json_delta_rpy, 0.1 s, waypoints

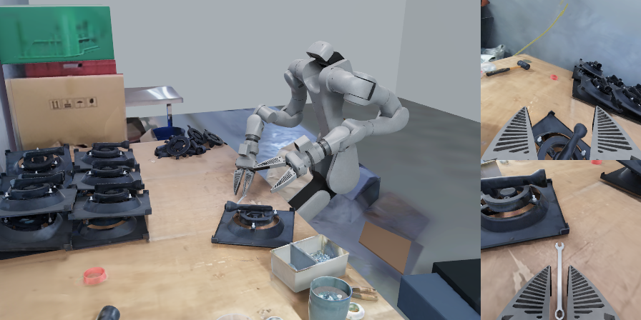R 336 -57 42, 41 49 -77, 76 -65 -1, 30. L 359 266 234, 93 1 -36, 13 -94 31, 119. Camera 967 1688 871, -32 -88 -34, -94 34 0

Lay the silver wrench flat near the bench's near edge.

{"right": {"position": {"x": 5.5, "y": 7.1, "z": -5.9}, "rotation": {"roll": 0.0, "pitch": -0.6, "yaw": 0.0}, "grip": 0.19}}
